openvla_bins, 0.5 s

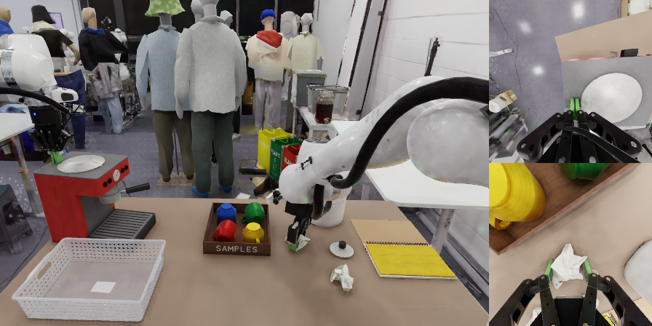R 165 246 969, -9 89 44, 53 -33 78, 63. L -562 -13 931, -1 91 41, 99 8 -15, 0. Camera 624, 1 -92 -40

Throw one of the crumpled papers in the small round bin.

128 78 106 128 128 128 71 128 126 127 128 128 128 1
